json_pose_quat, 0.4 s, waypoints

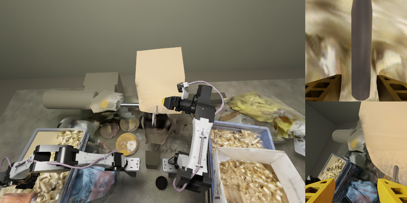R 240 -76 541, 48 79 -37, 47 -60 -65, 48. L -93 656 222, 0 33 -94, 100 -4 -1, 39. Camera -146 -20 1120, 55 2 -84, 3 -100 -1
{"right": {"position": [0.240, -0.076, 0.541], "rotation": [0.439, -0.823, -0.099, -0.347], "gripper": 0.048}, "left": {"position": [-0.093, 0.656, 0.222], "rotation": [0.122, -0.713, -0.680, -0.117], "gripper": 0.039}}

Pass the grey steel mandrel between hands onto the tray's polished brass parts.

{"right": {"rotation": [0.438, -0.823, -0.099, -0.347]}, "left": {"position": [-0.093, 0.646, 0.252], "rotation": [0.113, -0.714, -0.682, -0.111], "gripper": 0.040}}
